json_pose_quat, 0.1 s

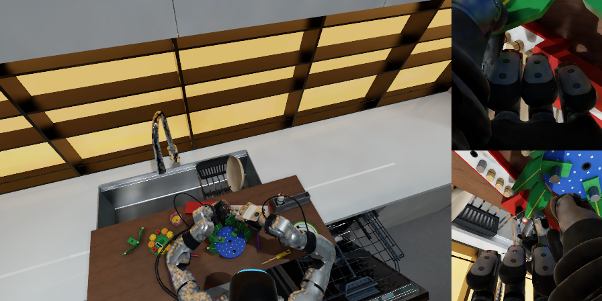R 268 -1 210, -8 16 -98, -61 -79 -7, 25, tips 13 -87 144, 10 -123 142, 12 -90 92, 28 -90 92, 44 -95 87. L 340 53 123, -35 -69 -64, 90 -5 -44, 3, tips -4 104 130, -7 119 129, 0 97 84, 14 99 85, 28 102 82. Camera -56 61 1038, 63 1 -78, 1 -100 -1
{"right": {"position": [0.268, -0.001, 0.210], "rotation": [0.062, -0.943, 0.322, 0.066], "gripper": 0.025, "thumb": [0.013, -0.087, 0.144], "index": [0.010, -0.123, 0.142], "middle": [0.012, -0.090, 0.092], "ring": [0.028, -0.090, 0.092], "little": [0.044, -0.095, 0.087]}, "left": {"position": [0.340, 0.053, 0.123], "rotation": [0.104, 0.594, 0.682, -0.414], "gripper": 0.003, "thumb": [-0.004, 0.104, 0.130], "index": [-0.007, 0.119, 0.129], "middle": [0.000, 0.097, 0.084], "ring": [0.014, 0.099, 0.085], "little": [0.028, 0.102, 0.082]}}

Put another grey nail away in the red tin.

{"right": {"position": [0.272, 0.011, 0.180], "rotation": [0.033, -0.962, 0.268, 0.038], "gripper": 0.029}, "left": {"gripper": 0.000, "thumb": [-0.004, 0.103, 0.130]}}
